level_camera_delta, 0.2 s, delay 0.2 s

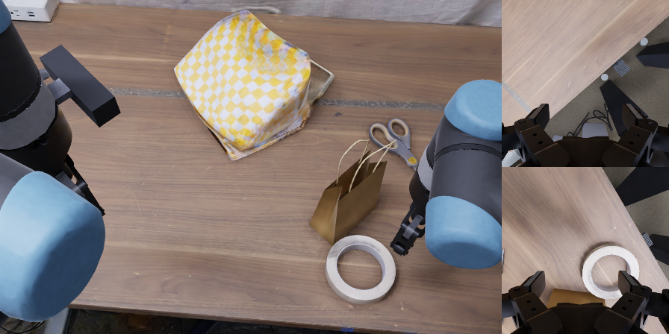R 252 718 350, 0 100 0, -63 0 -77, 85. L -210 521 297, 1 100 4, 68 2 -73, 85. Camera 847, 0 84 54, 100 0 0

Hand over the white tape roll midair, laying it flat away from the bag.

R482549503499541501500 L500500500
